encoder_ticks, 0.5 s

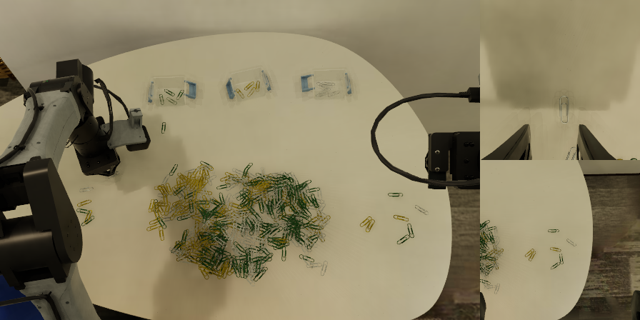R joints -14 78 98 -85 -5 -12, 273 -281 293, 43 -1 -90, -1 -100 0, 98. L joints 10 119 91 -61 -1 76, 393 301 41, 2 1 -100, -91 -41 -2, 34. Camera 3 -5 853, 44 4 -90, 2 -100 -4
1893,2934,3158,1084,1986,1912,98,2165,3407,3089,1356,2040,2908,34

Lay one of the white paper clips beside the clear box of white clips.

1893,2934,3158,1084,1986,1912,98,2170,3413,3058,1371,2044,2916,34
